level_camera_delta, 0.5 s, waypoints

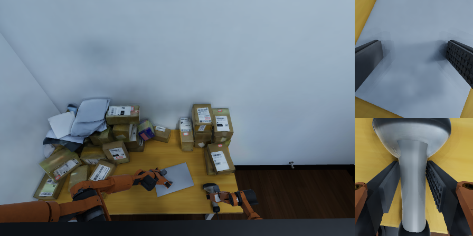R 212 1044 321, -6 94 34, 99 1 15, 33. L -59 1050 424, 36 88 31, 65 0 -76, 73. Base. Camera 1070, 0 75 66, 100 0 0

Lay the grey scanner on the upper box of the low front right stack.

R498491493500500500492 L497508497500500500500 B500500500
